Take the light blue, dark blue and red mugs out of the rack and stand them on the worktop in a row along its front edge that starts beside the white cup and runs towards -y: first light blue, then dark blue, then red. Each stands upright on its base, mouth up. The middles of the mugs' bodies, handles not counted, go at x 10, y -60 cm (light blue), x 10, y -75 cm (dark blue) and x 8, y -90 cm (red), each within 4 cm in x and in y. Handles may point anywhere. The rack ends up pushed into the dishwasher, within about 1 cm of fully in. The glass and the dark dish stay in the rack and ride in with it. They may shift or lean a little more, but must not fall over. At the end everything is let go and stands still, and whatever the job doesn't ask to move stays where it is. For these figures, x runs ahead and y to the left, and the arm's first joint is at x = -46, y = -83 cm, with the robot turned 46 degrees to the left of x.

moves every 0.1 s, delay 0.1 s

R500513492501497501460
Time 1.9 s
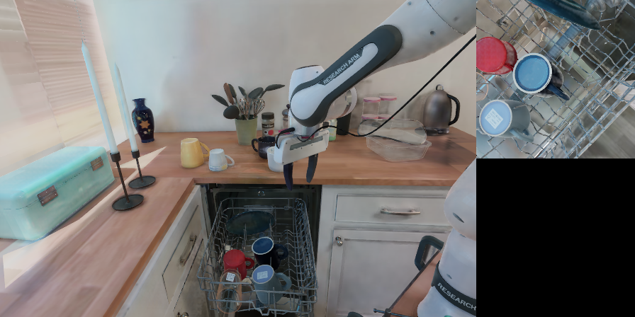C522 R541597430497600498581504558083e610481348

R499525484502494503460
R498524485502494503471
R497528481503489505490
R495528480504484508500
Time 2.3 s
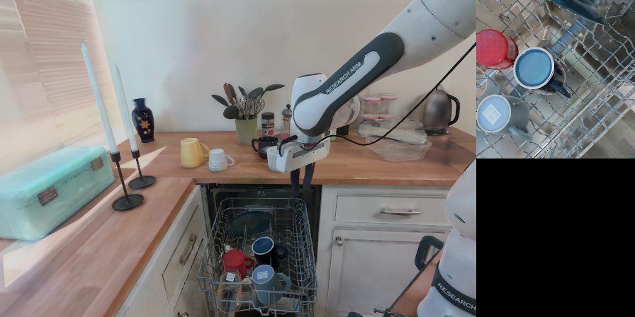C522 R542603427496600499578504562039e610481348

R493530479505480510500
R494532478505479511500
R495533478505479511500
R495533479505478511500
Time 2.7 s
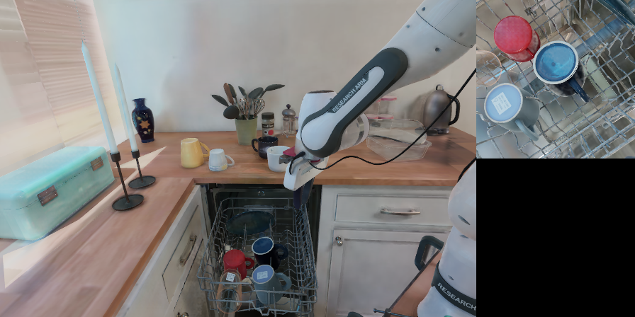C522 R540613422487599503564506577038e610481349

R495533480505478511500
R494534481506478511500
R494535483506478510500
R494536484507478509500
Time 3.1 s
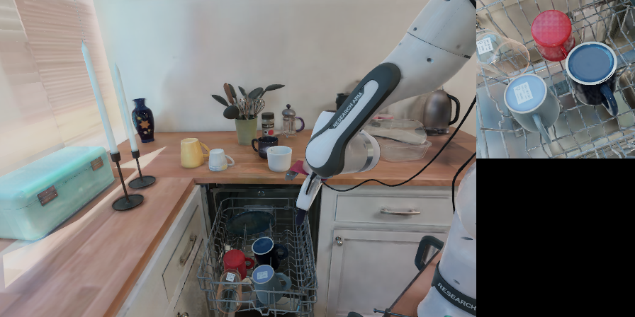C522 R539622416474597503543509590038e608481354

R493536485507478508500
R492537487508477508500e445509520
R488541488508477508500e433514517
R484547489509477509500e425519517
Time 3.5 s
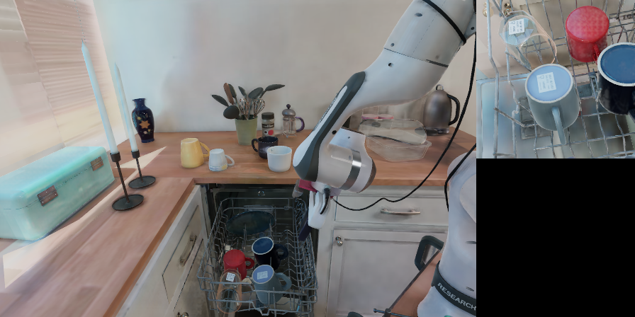C522 R539631410466594501525508596038e601482360

R483546490508480508500e430519516
R480549490506484507500e427524516
R479549493505489505500e429526514
R480545497504493502500e435526512
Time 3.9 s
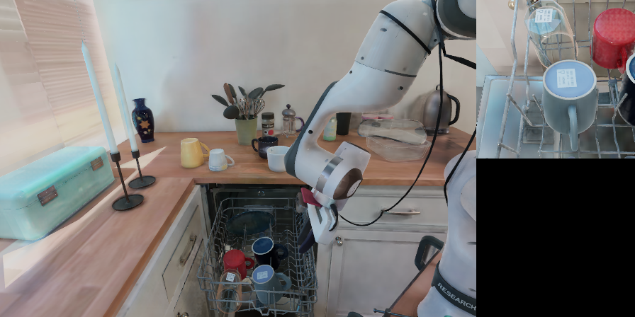C522 R537641406459591500510505599038e588486363

R484538501503496500500
R488525503
R488517502
R489511502
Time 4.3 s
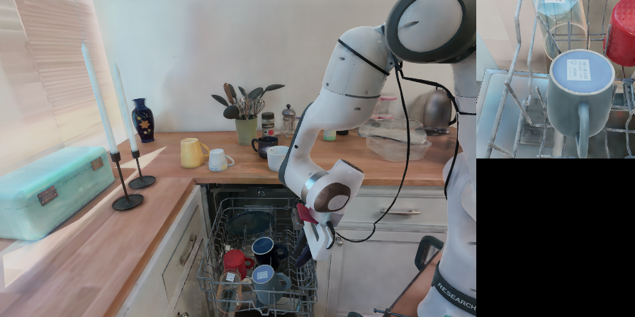C522 R534652405459591499504503600038e573492366

R489508501
R490508500
R491509499
R491510499
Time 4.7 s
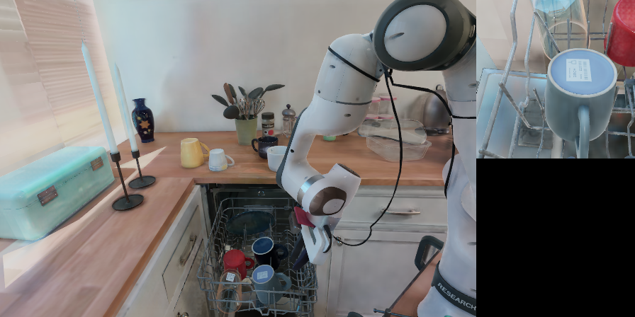C522 R532654405459591500504502600038e570494367

R491511499
R492508499
R494506500
R494503500
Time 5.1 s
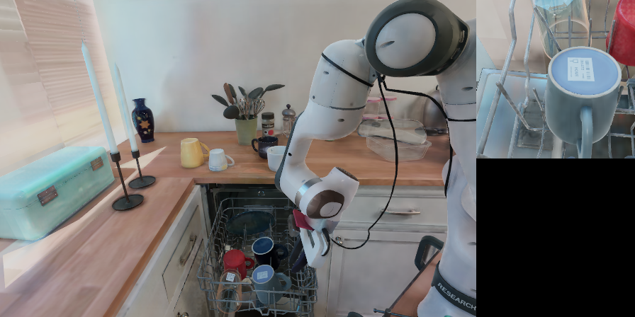C522 R531657405459591500504502600038e567496367

R494501500
R494500499
R495500499
R495500499
R495500499
R495500499
R495500499
R495500499
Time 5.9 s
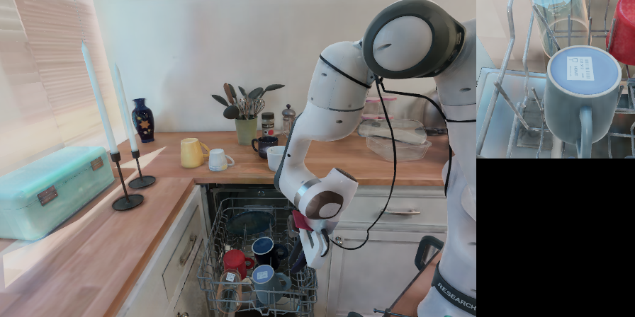C522 R531657405459591500504502600038e566496367

R496500499
R498501499
R499501500
hold
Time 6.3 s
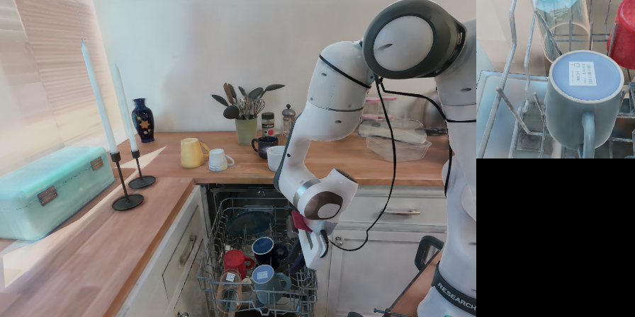C522 R530657405458591500504502600038e566496367

hold
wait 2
R496511500
R493519499500501499500
R492524499
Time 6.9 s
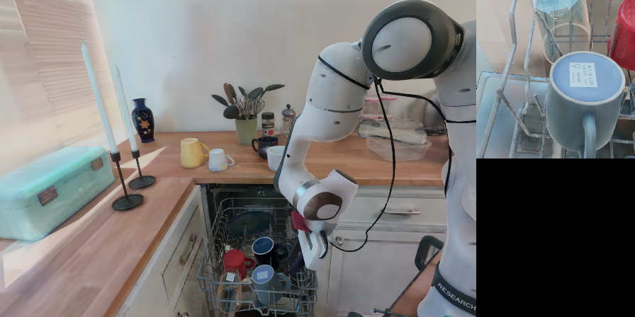C522 R529658405457590501505502600038e564498367

R492526499
R493524499
R493521499
R494516499
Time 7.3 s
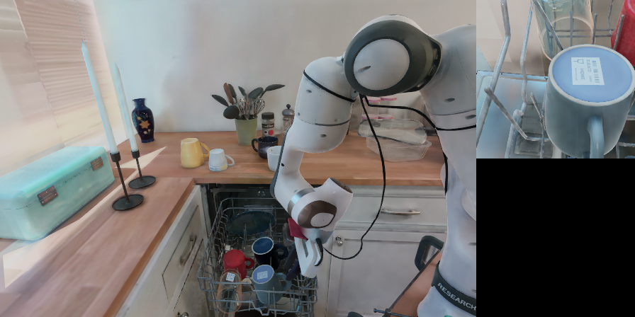C522 R527664405458591501505501600038e558502367

R496511499
R496509498
R496508498
R496508497
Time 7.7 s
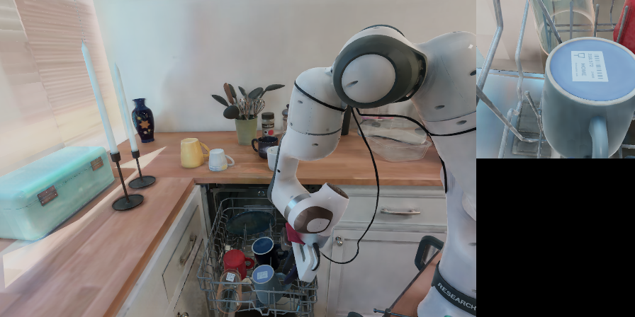C522 R525668405459591501505501600038e554506368

R496509497
R497507497
R498505497
R499502497
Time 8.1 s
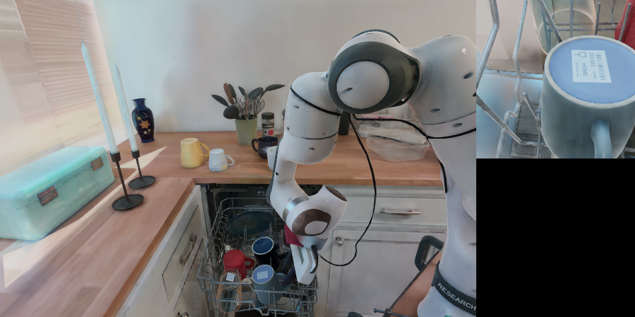C522 R524670405459591501505501600038e553507368

R500501497
R500500496
R500500496
R500500496
R500500496
R500500496
R500500497
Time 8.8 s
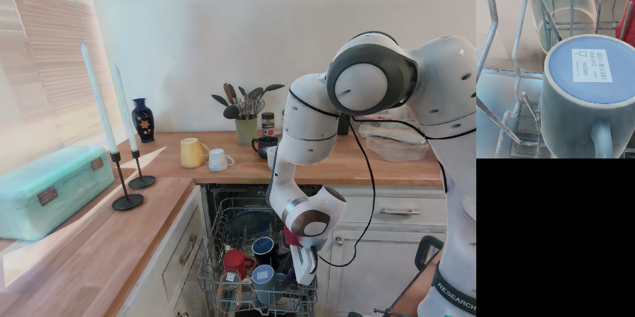C522 R524671405459591501505501600038e552508368

R501499498
hold
hold
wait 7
R502499500500501500463
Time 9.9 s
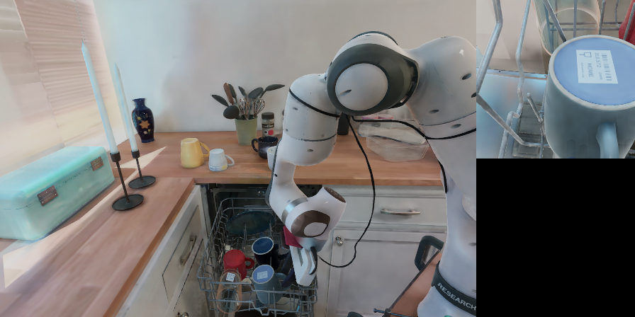C522 R524671405459591501505501600038e552508368

R502499500500501500463
R501499500500501500479
R501499500500501500493
R501499500500501500493
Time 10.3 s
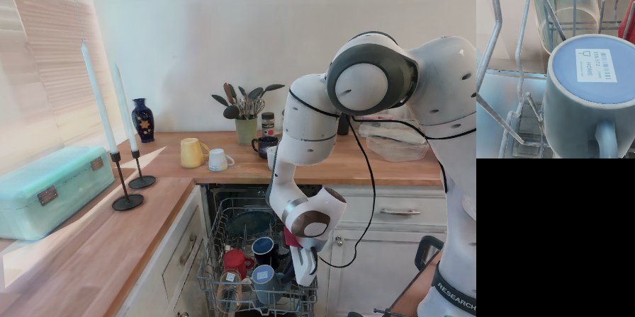C522 R524671404459591501505501600008e552508368

R501499500500501500493
R500487500
R499475500
R499454500
R497435500
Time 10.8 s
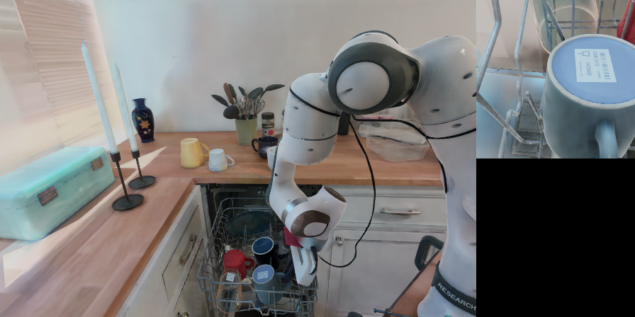C522 R525670405460592502506501600008e554506367

R497416503
R496428503499500504493
R499423505500500505493
R506421508500500502492
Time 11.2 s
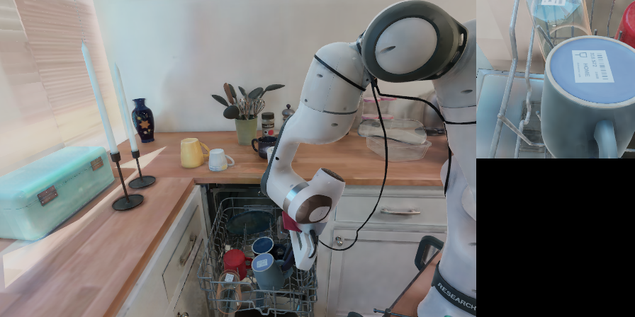C522 R524655404463593501506501600009e566496365

R510416511500500498492
R513411514500500494492e620461478
R509429507500500496493e601471480
R515425508500499491493e605477467
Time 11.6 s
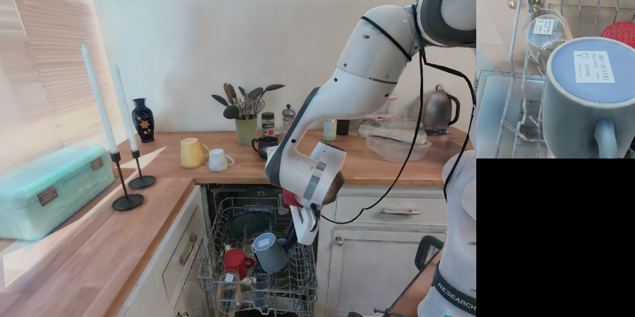C522 R527638409466594500506502600008e584486362

R523418513501499484493e599483454
R521429510501500485493e582488456
R530420518502500479493e575492448
R532432518503501480493e560495452
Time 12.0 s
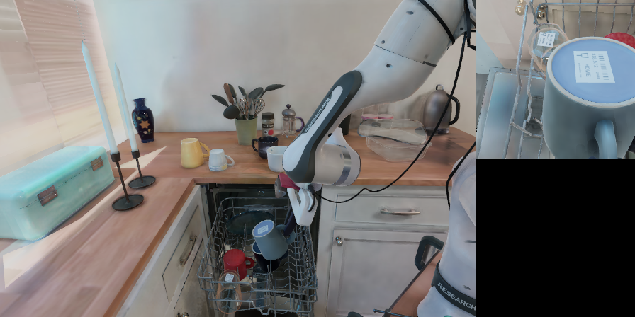C522 R527626410471596497503505600008e601482358

R540428528505502476493e546498454
R541425536505502474493
R537428542504501473493
R533433545503500473493
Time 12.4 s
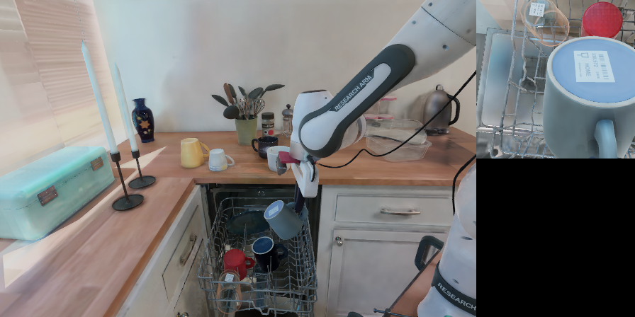C522 R538608416494600497503503600008e613481348

R530443550503500472493
R530451554502500471493
R526463555502501472493
R523472555502501474493
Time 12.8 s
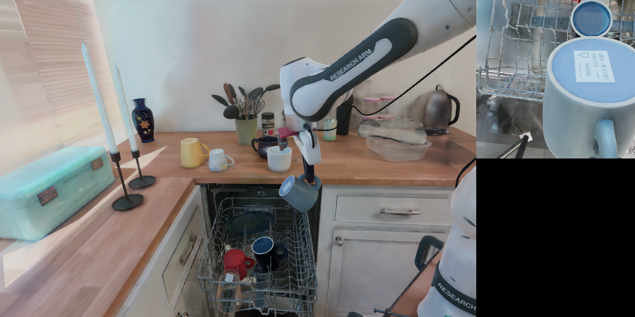C522 R549590427519598498502502600008e612481347

R518479551502501476493
R518482551502501477493
R518482552502501476493
R517482549502501478493
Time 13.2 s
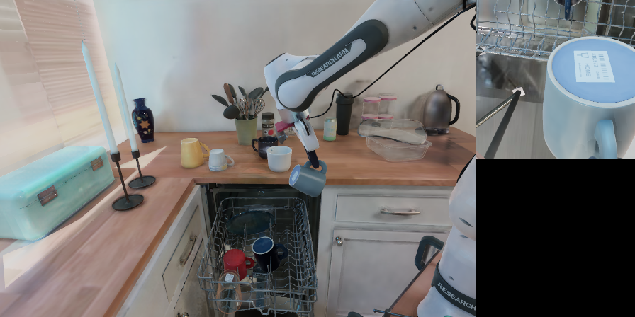C522 R556585439539592498501502600008e604482356

R517482552502501477493
R518483554503500477493
R517484552503500478493
R517486553503500478493
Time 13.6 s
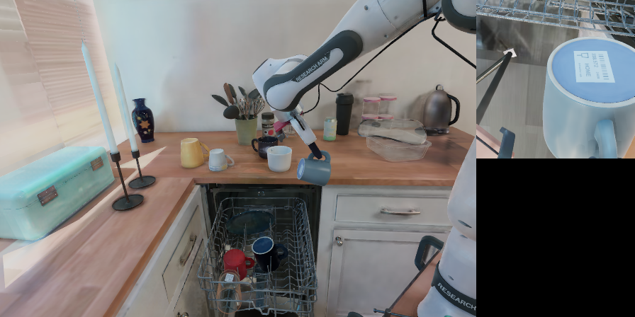C522 R561582450555583498501502600008e596484366

R517487555502500477493
R516487553502500478493
R516489556502500479493
R516490558501499480493
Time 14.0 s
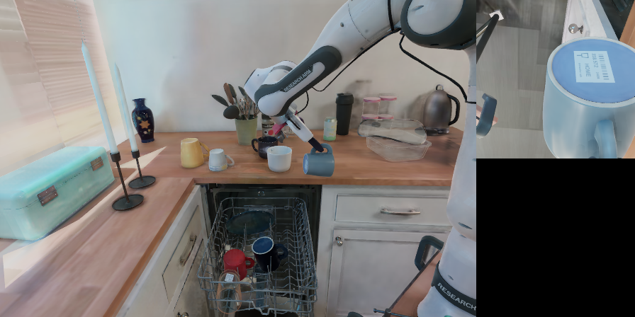C522 R567581464571571498501501600008e588490378

R517490560501499480493
R513489547501499484493
R513492547502499486493
R514493548502499487493
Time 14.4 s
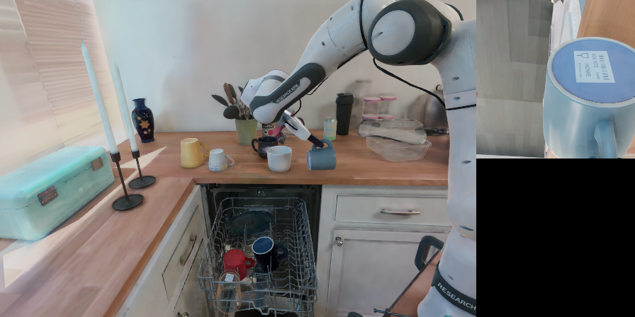C522 R570582475578562498501502600008e582496386

R515492549502499488493
R515498546502500490493
R513502541502500492493
R511503535502499494493
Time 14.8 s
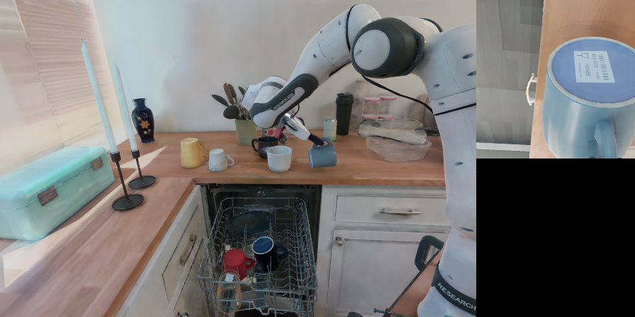C522 R574584485581558498501502600008e579501393

R508499528502498494493
R506499523502498496493
R505499519502498497493
R504500517503498498493
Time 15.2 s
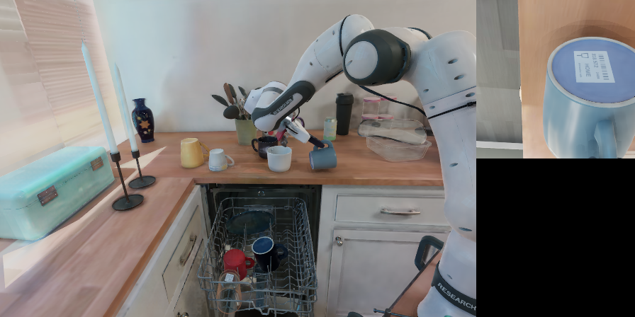C522 R576588489582558497502503600008e578505397

R504500516502498498493
R504500514502498499493
R505501512502498499493
R504502511
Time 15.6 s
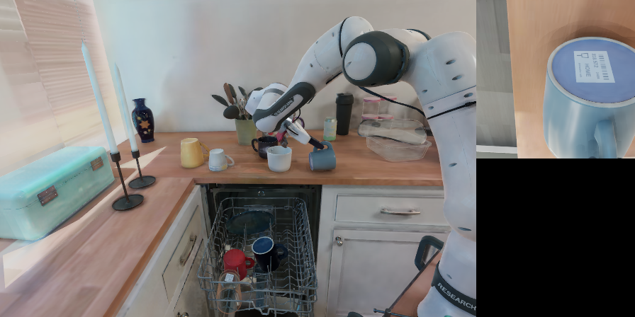C522 R576590491581559498502502600008e578505398

R505503508
R504501507
R504501507
R504501507
R504501507
R504501507
R504501507
R504501507
R504501507
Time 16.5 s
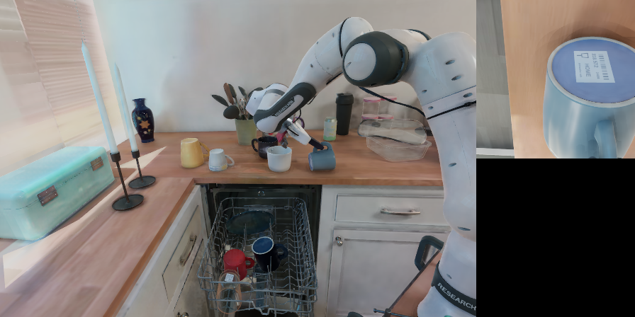C522 R576591492580560498501502600008e578506398

R503501506
R501501504
R501501503
R500501502
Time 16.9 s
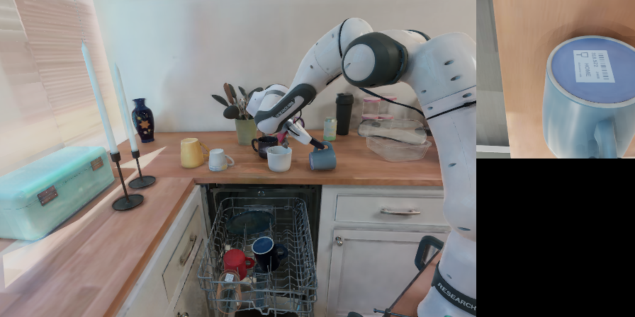C522 R577591493581559499500501600009e578506398

hold
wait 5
R500501501501501500514
R500501501501501500513
R499501500501501500508
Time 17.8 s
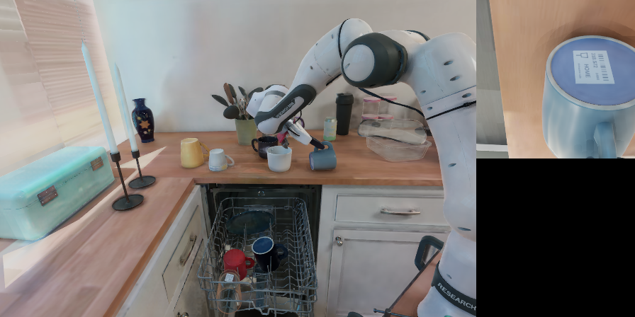C522 R578591494581558500500501600016e578506399

R497498498
R495494497
R494494496
R495494495501501511500
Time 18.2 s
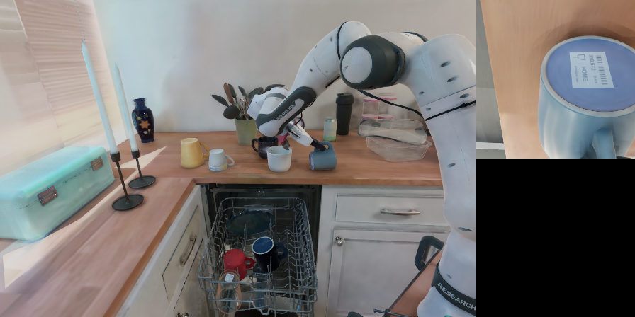C522 R579593494582557500499501600020e578507399

R495493494501501521500
R495493492500501532500
R496492485498502539500
R496492481497501542500
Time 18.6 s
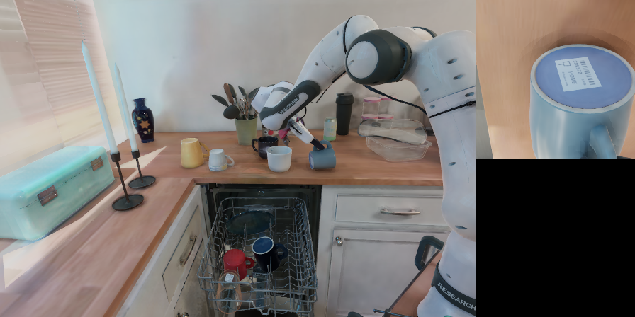C522 R578593498572569502499498600020e582503398

R495490479497501542500
R492489477498500542500
R490489477498500541500
R488489478499500541500
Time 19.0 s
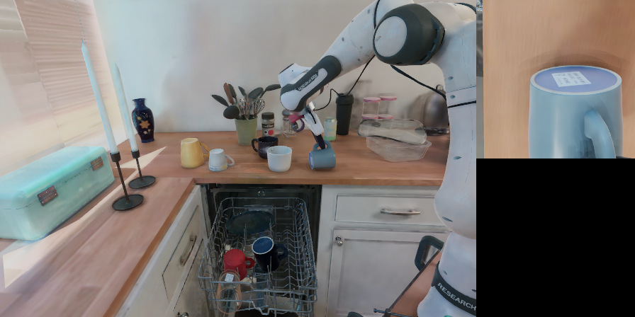C522 R579593498539592501500499600020e593495391

R488488479499500541500
R487487481500500540500
R487486482500499540500
R487486484500499540500
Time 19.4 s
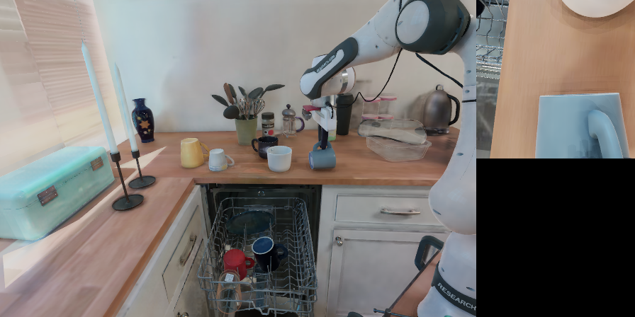C522 R579593497500600499501501600020e601490386

R487485485501500540500
R487485487501500540500
R488485489502500540500
R487484489501500539500
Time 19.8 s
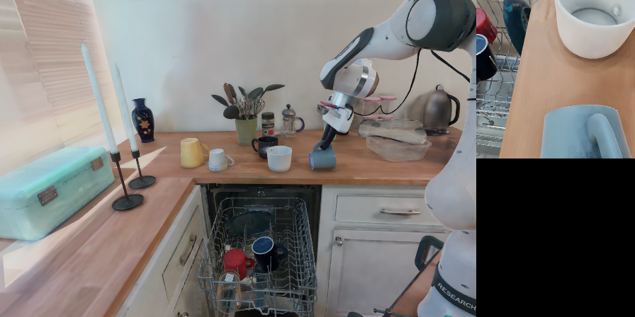C522 R579593495462592499501501600020e606489385

R487483490501499539500
R486483493501499535500
R486484497501499532500
R485484499501499522480
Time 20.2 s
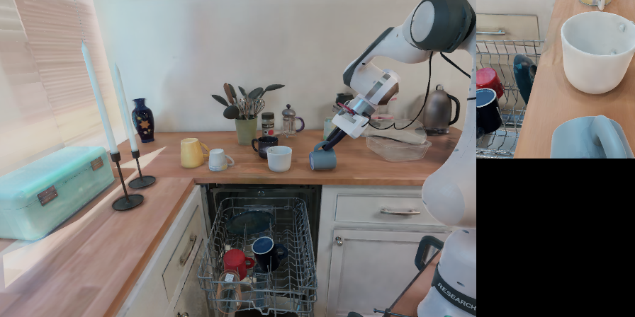C522 R579593493433574500501501600020e610490386

R485485500502499514480
R484486500502499509491
R483486500502499508491
R483486500502499508491
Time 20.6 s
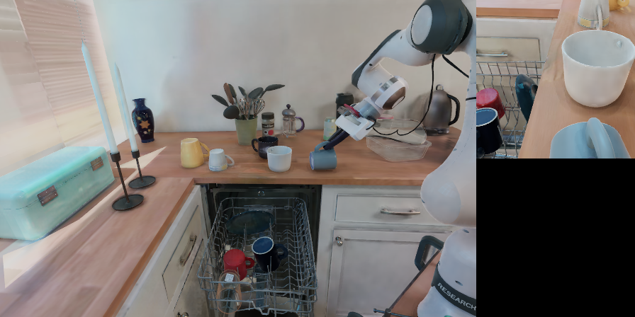C522 R580592493426567500501502600010e612491388

R483474501502499505491
R483461501502499503491
R479456502502497492491
R474452502502496481491
R468454501502496473491
R463458500503496469491
R463467498504496468491
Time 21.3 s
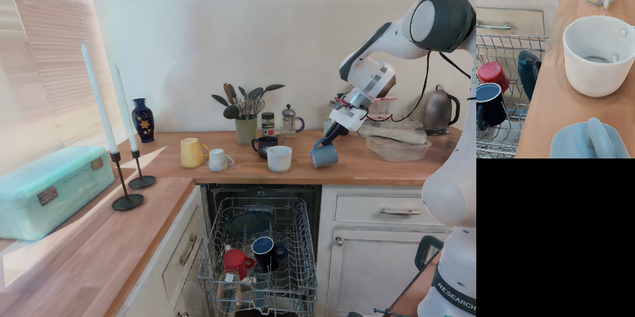C522 R578588494443582496496502600010e609490386

R467476497504497468491
R470483498504497468491
R472487498504497468491
R473491499505497468491
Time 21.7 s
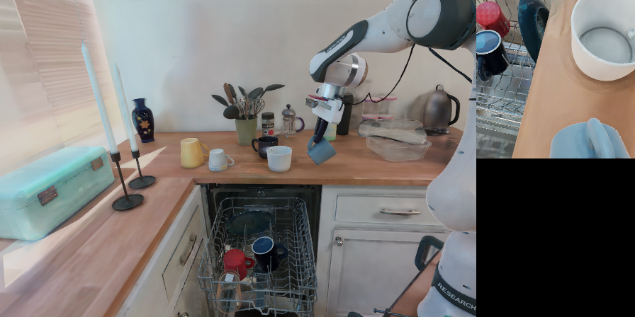C522 R570585494479598497492502600010e603489383

R474496501505497468491
R475501501505497467491
R477505500504497467491
R480507501504498468491
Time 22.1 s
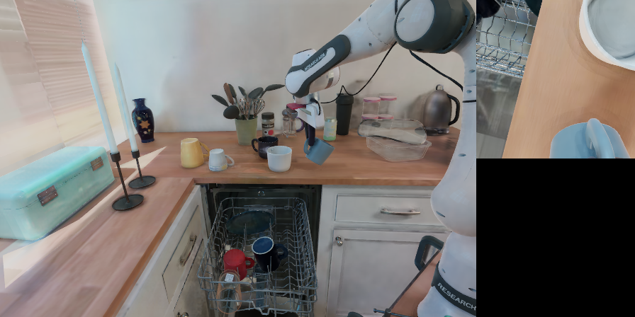C522 R565589494517599503486500599010e596491385

R483507501504499470491
R487508501504499474491
R490508501504500477491
R493506501503501484491
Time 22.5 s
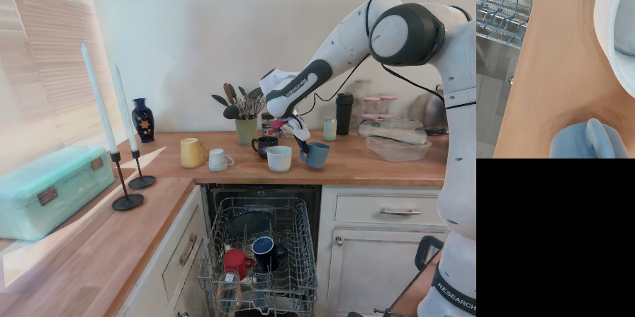C522 R561596494546588508482501598010e587496391

R496504501503501489491
R498500500502502495491
R500499500501502498491
R501500499
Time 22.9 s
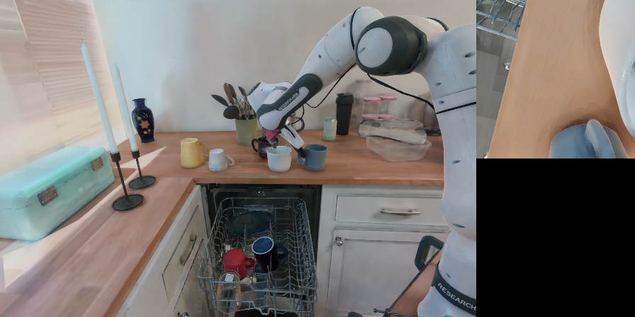C522 R559600494556582511481500598010e582500394

R501502499
R501503499
R500504499
R500504498
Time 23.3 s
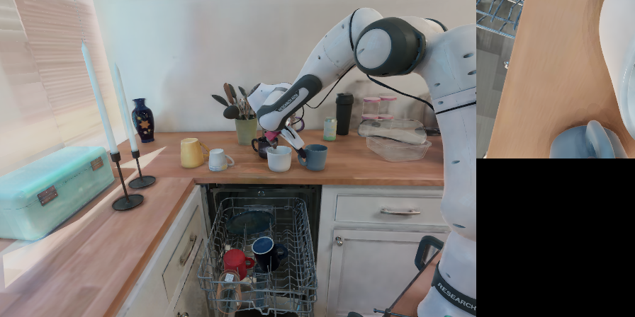C522 R560601494557582510481500598010e582501394

R500503498
R500503498
R500503498
R500503498
R500503498
R500503498
R500503498
R500503498
R500503498
R500503498
R500503498
R500503498
R500503498500502500524
R500503498500502500524
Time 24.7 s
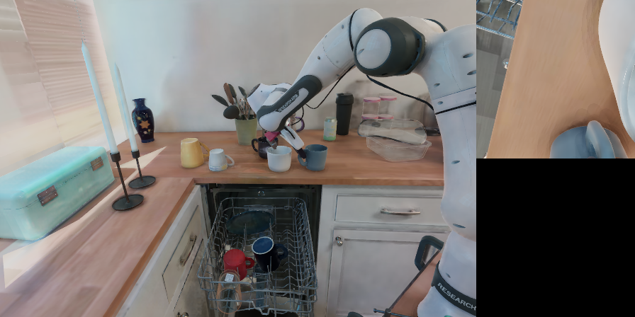C522 R560601494557582511482500598013e582501395

R499502498500501500516
R497497499
R496492498
R495490498
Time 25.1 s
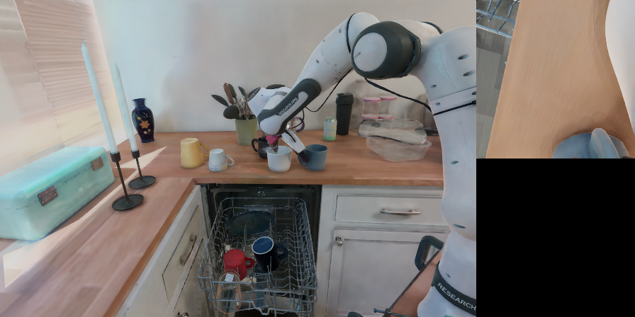C522 R561604494558581509482501598033e581502396

R495489498
R489474497
R484459496
R478441487501501504500
R475428476500502506500
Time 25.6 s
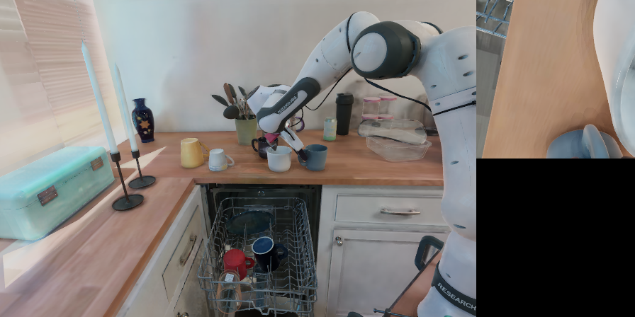C522 R559601496557581511482500598033e581501395

R477435459498502511500
R479447446496503516500
R484461440495502518500
R489477434495502519500
